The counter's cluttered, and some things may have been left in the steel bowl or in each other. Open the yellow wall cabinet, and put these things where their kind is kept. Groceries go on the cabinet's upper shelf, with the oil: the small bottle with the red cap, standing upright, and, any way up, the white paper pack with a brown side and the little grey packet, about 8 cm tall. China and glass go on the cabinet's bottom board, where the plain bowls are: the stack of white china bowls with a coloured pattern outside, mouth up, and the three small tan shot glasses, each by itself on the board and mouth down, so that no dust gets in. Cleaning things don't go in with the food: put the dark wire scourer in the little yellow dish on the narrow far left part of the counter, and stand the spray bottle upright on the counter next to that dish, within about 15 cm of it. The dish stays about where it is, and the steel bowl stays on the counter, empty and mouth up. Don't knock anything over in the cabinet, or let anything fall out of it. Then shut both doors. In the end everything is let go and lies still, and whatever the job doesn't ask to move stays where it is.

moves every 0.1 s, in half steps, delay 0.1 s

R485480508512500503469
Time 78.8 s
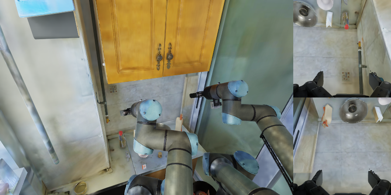C530 R576607451472552581405500467088 L478612415468553578407500463088

R469462513525500508469
R457452516533498511470
R461452516533498511488
R463452516533498509500
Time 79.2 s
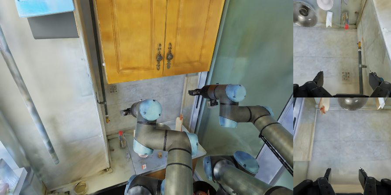C530 R571600453470537588406501467057 L478612415468553578407500463088

R463452514533498509500
R463454512533498511500
R463454510531498511500
R465454510531498511500
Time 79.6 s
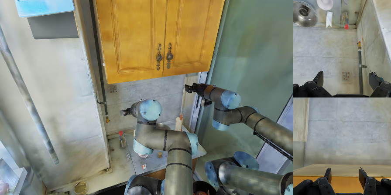C530 R564591456467515593406503467057 L478612415468553578407500463088

R465454510531498511500
R465454510533498513500
R463456508533498513500
R463452508533498513500
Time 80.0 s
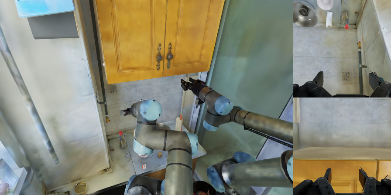C530 R558582457466493594406502466057 L478612415468553578407500463088

R462450506535500513500
R460448506535500513500
R458450506537500512500
R460450506538500514500
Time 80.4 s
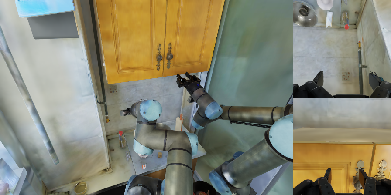C530 R551572458467469589406502466057 L478612415468553578407500463088

R460452506538500514500
R460454504538502514500
R458456504538502514500
R460458502538502516500
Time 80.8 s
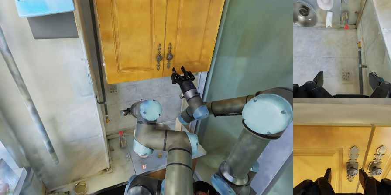C530 R544563459472445579405502467057 L478612415468553578407500463088

R460458502536502517500
R474474503523502510500
R488492501508500503500
hold
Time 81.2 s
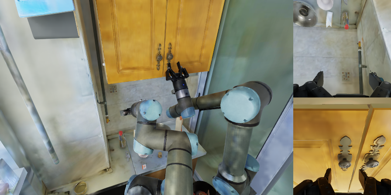C530 R538557459478429567405500469057 L478612415468553578407500463088

hold
hold
hold
R494482519
R486464540
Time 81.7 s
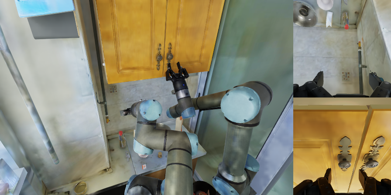C530 R538557460478429567405500468057 L478612415468553578407500463088

R481454550
R481460548
R489478529500500500460
R495492513500500500460
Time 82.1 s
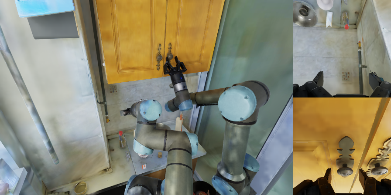C530 R535549467478429567405500468056 L478612415468553578407500463088

R498502500500500500460
R498502500500500500464
R498502502500502500466
R498502502500502500466
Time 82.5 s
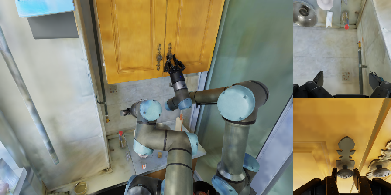C530 R534549468478429567405500468035 L478612415468553578407500463088

R498502502500500500466
hold
hold
hold
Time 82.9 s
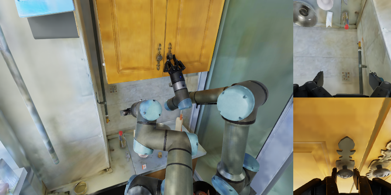C530 R534549468478429567405500468035 L478612415468553578407500463088

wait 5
R503502490500496498490
R510500479500492500490
R510500477500490500490
R512500479500490500490
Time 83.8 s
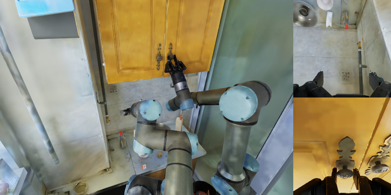C530 R535549466476429566406500466035 L478612415468553578407500463088

R512500475500490500490
R515500470500488500490
R515500472500488500490
R510500481500490500490
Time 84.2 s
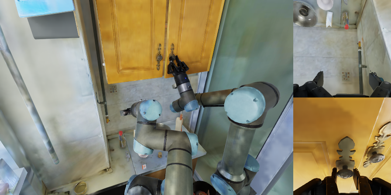C530 R538549461471429564409500459035 L478612415468553578407500463088

R512500481500492500490
R514500479500490500490
R517500472500488500490
R517500472500488500490
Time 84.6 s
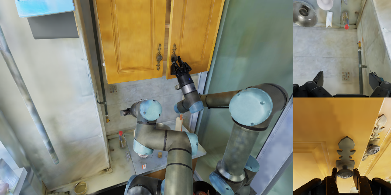C530 R540549457467429562412500453035 L478612415468553578407500463088

R512500479500492500490
R512500481500492500490
R512500483500492500490
R514500479500490500490
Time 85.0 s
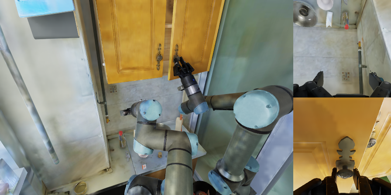C530 R543549453464429560414500448035 L478612415468553578407500463088

R514500483500490500490
R512500483500492500490
R511500485500494500490
R507500489500496500490
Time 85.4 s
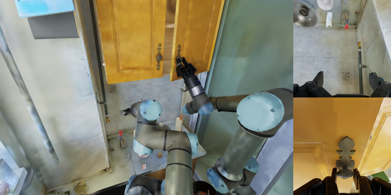C530 R546549450460429558418500443035 L478612415468553578407500463088

R507500489500494500490
R507500489
R509500489500494500490
R507500491
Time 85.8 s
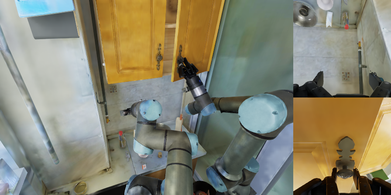C530 R547549448459429557419500441035 L478612415468553578407500463088

R507500491500496500490
R505498493
R505498493500496500490
R505498493
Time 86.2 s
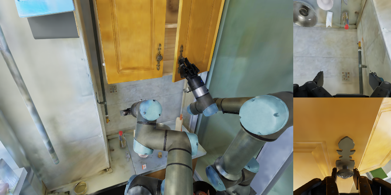C530 R548549447457429556421500439035 L478612415468553578407500463088

R505498493
R503500494502498500490
R503500494
R503500494
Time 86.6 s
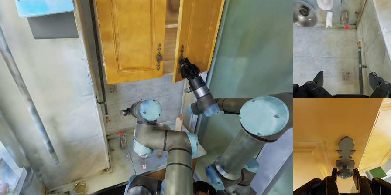C530 R549549446456429555422500438035 L478612415468553578407500463088

R504498496500498500490
R504498496
R503498494500496500490
R503500494
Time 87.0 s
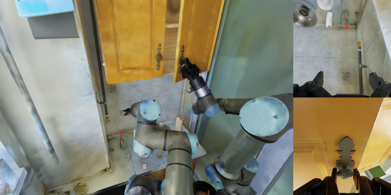C530 R550549445456429555422500437035 L478612415468553578407500463088

R505500493
R503498494500498500490
R503498494
R502498496
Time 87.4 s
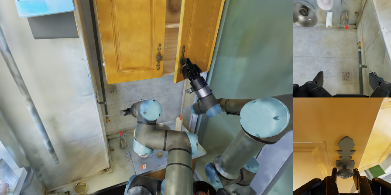C530 R550549444455429554423500436035 L478612415468553578407500463088

hold
hold
hold
R500500498502498502520
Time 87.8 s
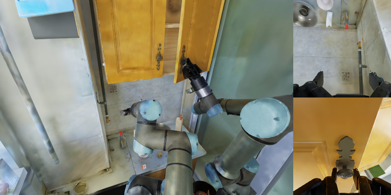C530 R551549444455429554423500436035 L478612415468553578407500463088

R500500498502498502520
R500500498502500500520
R500500502500500500512
hold
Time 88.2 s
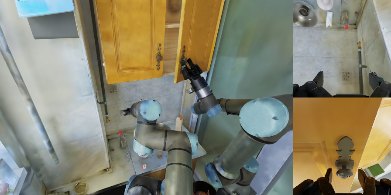C530 R551549444455429553424500435055 L478612415468553578407500463088

hold
hold
hold
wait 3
R505508493 L503494508504502502469
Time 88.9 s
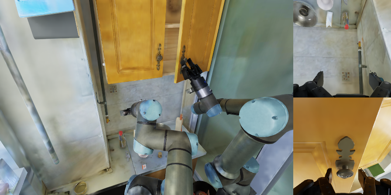C530 R551549444455428553424500435055 L478612415468553578407500463088

R511518487 L506488516508502501469
R514524483 L506484523510504503470
R514524483500502500500 L506486523508504501487
R513520485 L506488520508504501500
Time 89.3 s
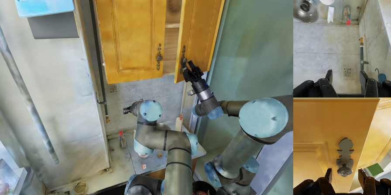C530 R552552442455429553424500435055 L478610418469549582407501464056

R511524491502506500500 L506490516506502501500
R512526495504508502500 L506490516506502503500
R510532499504510502500 L506490516506504503500
R510532499504508502500 L506490516508504501500
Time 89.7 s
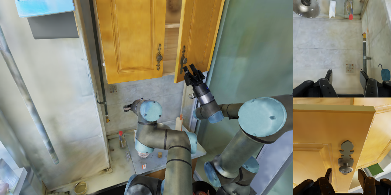C530 R555556441457427554421501438055 L479608421470545584406501466057

R510532501504508502500 L505490514508502501500
R510532499504508502500 L506490516506502501500
R508526499502506502500 L505492512506502501500
R506526501502506500460 L505492510506502501500
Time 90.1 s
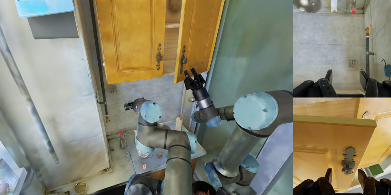C530 R557562440461425554418501442055 L480605423471540587405502468057

R507528505502506502460 L507490509506502501500
R507532507504508502460 L507488511506502503500
R505532508502508502466 L505490512506502503500
R505532508502508500483 L505492512506502501500
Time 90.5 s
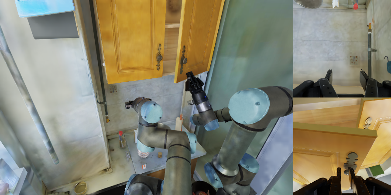C530 R558567441464424554416502446015 L481603425472536589405502469057

R507532507502508500490 L505492512506504501500
R507532507504508502500 L507492511506504501500
R507522505502506502500 L505494508
R503522506502506502500 L505494508504500502500
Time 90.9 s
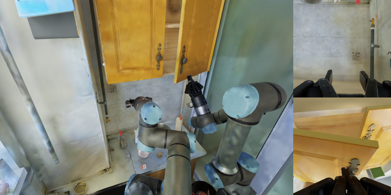C530 R559572443467423554413502450001 L482602427473532591404503471057

R503524508502506500500 L505492510506502501500
R503532512502508500500 L507490511508502501500
R505530512502508500500 L507492509506502501500
R505530514502508502500 L507492509506502503500
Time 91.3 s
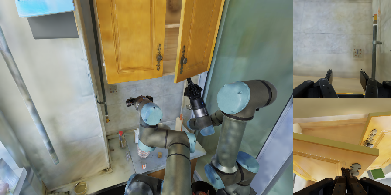C530 R560577444469422554411503454001 L483600429474528592404503472057

R505530512504508502500 L507490509506502503500
R503530512504508502500 L507492511506502503500
R503520508 L505494508
R499516512502504500500 L507494509506502501500
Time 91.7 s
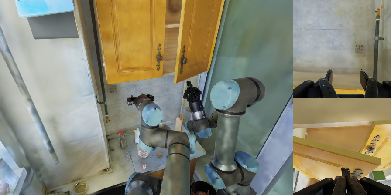C530 R561582447473420554409503459001 L484598430474524594404503473057

R500518516502506502500 L509490509508502501500
R498524524502508502500 L511488511508504501500
R498524522502510502500 L509488511508502503500
R496522522504508500500 L509488511508502503500
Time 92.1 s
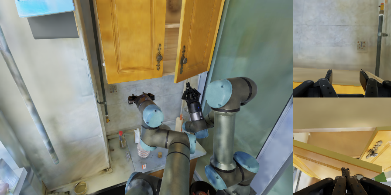C530 R561586450476419554407503462001 L486596432476519595403503474057

R498518516504506500500 L507490509506502501500
R496512520504506502500 L507492509506502501500
R494508525502508502500 L507492507506502501500
R491508529504510502500 L509490509508502503500
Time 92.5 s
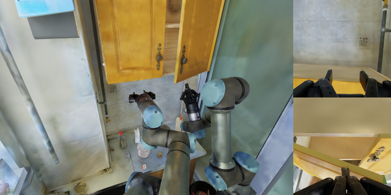C530 R560589454479418553406503467001 L487594433476514596403504476057

R491508529504510502500 L509490507506502501500
R491508529504510502500 L509492509506502501500
R491508529502508502500 L509492507506502501500
R492506525502506502500 L507494507506502503500
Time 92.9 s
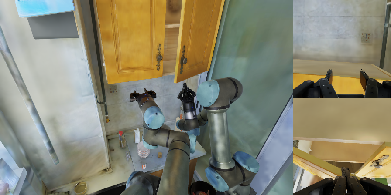C530 R558590459483416552404503473001 L489592435477509597403504477057

R491504527504508502500 L509492507506502503500
R491500527504510502500 L509492509506502501500
R489498529504512504500 L509490509506502501500
R489498529504510504500 L509490509506502501500
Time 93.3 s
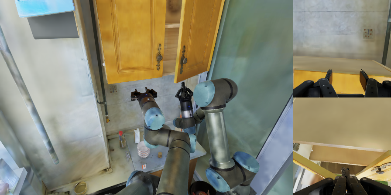C530 R557591464487415550402502479001 L490590436478504598402503478057

R489498531506510503500 L509490509506502503500
R489498531506510501500 L511490509506502503500
R492500521504508502500 L507494505
R493486515502508502500 L515484511510502503500
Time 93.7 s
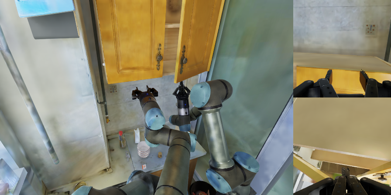C530 R555590470492413548401501485001 L491588437480500598402503480057

R493472513504510504500 L522474518519502504500
R495462509504508502500 L524474518519504504500
R498464502 L515484513510502503500
R500466498 L511490507506502501500
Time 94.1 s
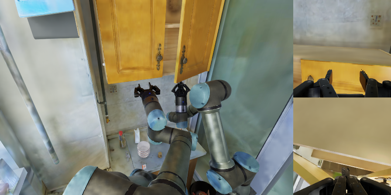C530 R554585472495411546400500490001 L495584440481490598402503481057

R500466500 L511488509508500501500
R500464498 L511488507508502501500
R500468498 L509490507508502501500
R509480489 L509488507506502501500
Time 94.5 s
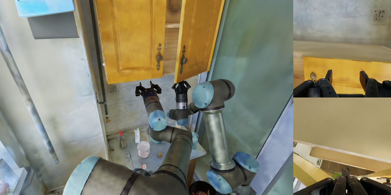C530 R554580472495411546400500490001 L497582441482485597402503482057

R518494482 L509490507506500503500
R526500475 L511488507506500503500
R524498478 L511490507508500501500
R524498476 L511488507508502501500
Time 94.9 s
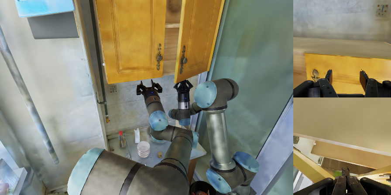C530 R557578469495411546400500490001 L498580442483481597402502483057

R524498476 L511488507508502501500
R520498480 L509490505506502501500
R523498484 L509492505504500502500
R524498484 L509492505504500502500
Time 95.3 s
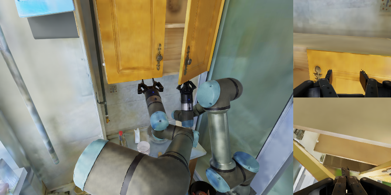C530 R561578465495411546400500490001 L500578443484476596401502484057

R528498481498500500500 L511490507506500501500
R528498481 L509488507508500501500
R528500481 L511488507508500501500
R528500481498500500500 L509490505506502503500
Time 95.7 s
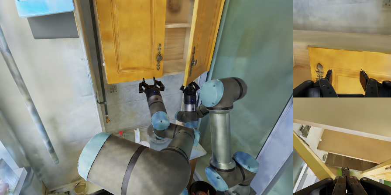C530 R566578462495412547400500490001 L501576444484472595401502484057

R528500481 L511490505506502501500
R524498484 L509492505
R525498486 L509490507506500501500
R527498487498500500500 L509490505506500503500
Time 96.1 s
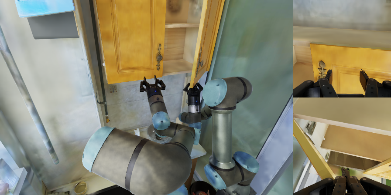C530 R571578460495412548400500490001 L503574445485469594401502485057

R533500489496500500500 L511490505508500503500
R531500489 L511490505506500501500
R531500489496500498500 L511490507506500501500
R531500489 L511490507506500501500
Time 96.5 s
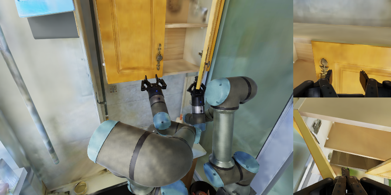C530 R576578458495413550400500490001 L505572446485464592401501485057

R531500489496500500500 L511490507508502501500
R525500491 L509492505506502501500
R527500491496500500500 L509490505506500501500
R530500495 L511490505506500501500
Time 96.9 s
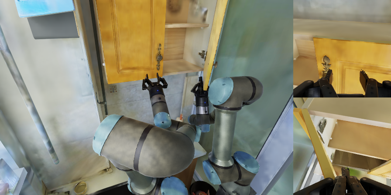C530 R582579456495414551400500490001 L506571447486460591401501485057

R534500495496500498500 L513490507508500501500
R532500497 L511490505508500501500
R532500497496500500500 L511490505508500501500
R532500497 L511490505508500501500
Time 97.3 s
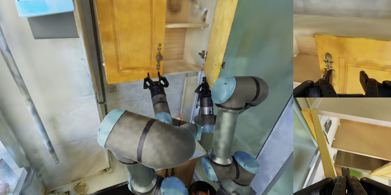C530 R588579455494416553400500490001 L508569448486456589401501485057

R532500497496500500500 L513490507508500503500
R526500497 L511492505
R524500500496500498500 L511492505506500501500
R526500501 L513490505506502501500
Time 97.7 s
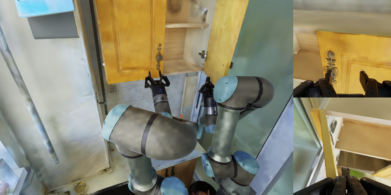C530 R593579455494417555400500490001 L510567449487452586401500485057

R532500503496500500500 L513488507508502501500
R532500503 L515486507508500503500
R532500501496500500500 L513488507510500501500
R532500503 L515488507510500501500
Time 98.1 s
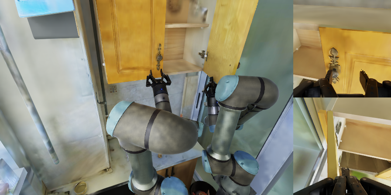C530 R599579456494418557400500490001 L512565449488447584401500486057

R522500500 L511492505506500501500
R522500502 L509490505506500501500
R524500500 L511490505508500501500
R532500501 L513488507510500501500
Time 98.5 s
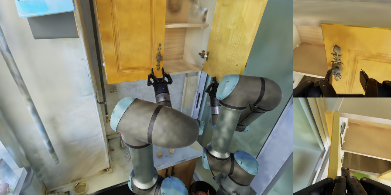C530 R603579456494418558400500490000 L514563450488443581401501486057

R530500501 L513490507508500503500
R528500501 L515490507508500503500
R526500499 L513492505506500501500
R524500500 L511492505506500501500
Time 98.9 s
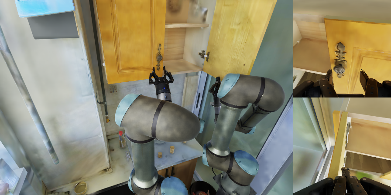C530 R609579457494418558400500490000 L516561451489438578401500486057

R516500498 L506496503
R512500501 L506496503504500502500
R512498503 L506496501504498500500
R517498504 L508494503506500501500
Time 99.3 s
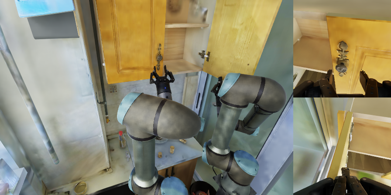C530 R612579457494418558400500490000 L518560452489436576401500486057

R514498503 L506494503
R512500503 L506496503504500502500
R510500501 L506496503
R510500503 L506498503504500500500
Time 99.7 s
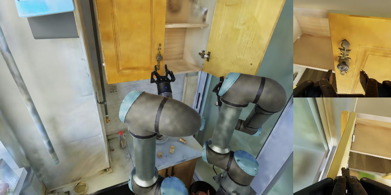C530 R615579458494418558400500490000 L519559452489434574401500486057

R510500503 L504496504
R508500501 L504498502504500502500
R508500501 L504496502
R508500501 L504498502
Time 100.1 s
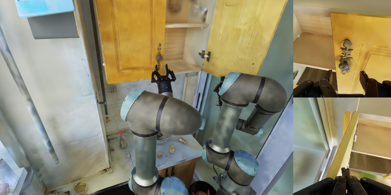C530 R617579458494418558400500490000 L520559453490432573401500486057

R506498501 L502498502502500500500
R506500501 L502498502
R504500502
R504500502 L502498502502500500500
